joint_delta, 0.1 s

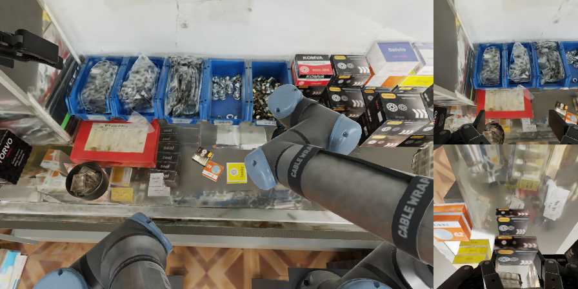R joints -56 -93 -133 -68 60 -50, 397 -329 73, 0 -61 -79, 100 0 0, 51. L joints -45 -53 -111 -86 69 42, 376 321 432, 48 -3 -87, -4 -100 1, 88. Camera 58 -10 734, 48 2 -88, 3 -100 -1

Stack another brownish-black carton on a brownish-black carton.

R497499500499499497460
